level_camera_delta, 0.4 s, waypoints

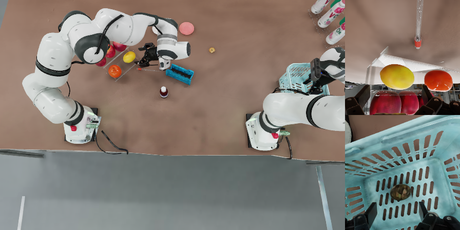R 742 1073 443, -20 97 -10, 23 15 96, 72. L -213 1089 661, -84 50 19, -21 1 -98, 87. Camera 1177, 0 96 26, 100 0 0

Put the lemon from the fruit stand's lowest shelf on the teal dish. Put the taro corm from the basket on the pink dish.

R488557495500500500501 L466521509499491501500
